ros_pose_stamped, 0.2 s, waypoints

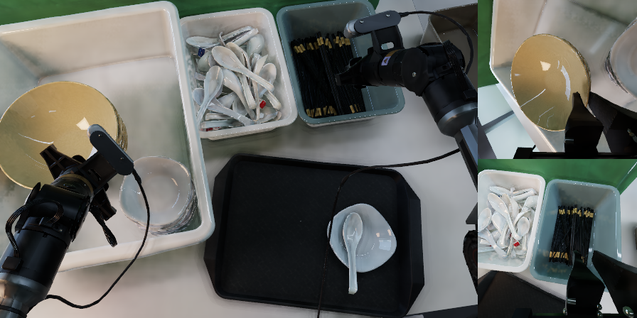R 509 -266 170, 53 9 -84, 17 -98 1, 27. L 367 251 165, 52 14 -85, -69 -51 -51, 17. Camera 132 18 793, 34 -5 -94, -13 -99 0
right_pose: {position: {x: 0.5087, y: -0.2659, z: 0.1700}, orientation: {x: -0.956, y: -0.085, z: -0.281, w: 0.021}}
right_gripper: {position: 0.0270}
left_pose: {position: {x: 0.3671, y: 0.2510, z: 0.1654}, orientation: {x: -0.846, y: 0.456, z: -0.202, w: 0.190}}
left_gripper: {position: 0.0173}

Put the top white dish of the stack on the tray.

right_pose: {position: {x: 0.5089, y: -0.2660, z: 0.1699}, orientation: {x: -0.956, y: -0.085, z: -0.281, w: 0.021}}
right_gripper: {position: 0.0278}
left_pose: {position: {x: 0.3449, y: 0.2316, z: 0.1958}, orientation: {x: -0.792, y: 0.545, z: -0.210, w: 0.177}}
left_gripper: {position: 0.0169}
